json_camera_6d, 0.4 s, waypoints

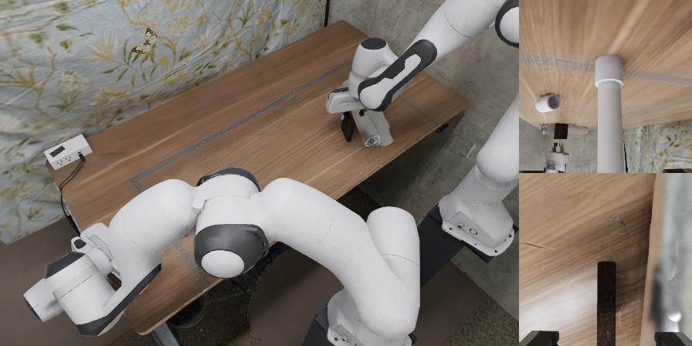R 321 -202 1288, 0 58 81, 98 -17 12, 55. L -330 174 1007, 55 -42 72, -81 -47 34, 65. Camera 1035, 0 -59 -81
{"right": {"position": [0.321, -0.202, 1.288], "rotation": [-0.208, -0.795, 0.569, 0.978, -0.167, 0.124], "gripper": 0.055}, "left": {"position": [-0.330, 0.174, 1.007], "rotation": [-0.200, 0.776, 0.599, -0.810, -0.475, 0.344], "gripper": 0.065}}

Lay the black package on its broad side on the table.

{"right": {"position": [0.319, -0.187, 1.324], "rotation": [-0.211, -0.793, 0.572, 0.977, -0.169, 0.127], "gripper": 0.055}, "left": {"position": [-0.331, 0.174, 1.007], "rotation": [-0.198, 0.780, 0.593, -0.811, -0.470, 0.349], "gripper": 0.066}}
